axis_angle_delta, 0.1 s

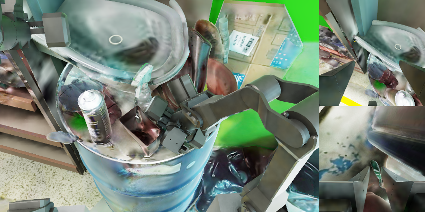R 288 -60 22, 38 33 -86, 39 79 47, 22. L 356 236 330, 77 2 -64, 3 -100 0, 86. Camera -119 10 717, 57 -6 -82, -8 -100 2

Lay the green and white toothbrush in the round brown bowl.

right position: 0.0 0.0 -0.5; rotation: 0.95 0.14 0.27 0.2; gripper: 1.2
